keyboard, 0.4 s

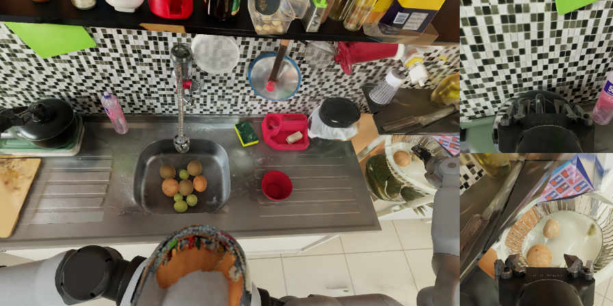R 829 806 482, 41 71 58, 57 29 -77, 82. L -606 789 583, 11 52 84, 99 0 -13, 46. Camera 1113, 10 87 49, 99 -11 0

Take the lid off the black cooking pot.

L> d3 f17 w25 x1
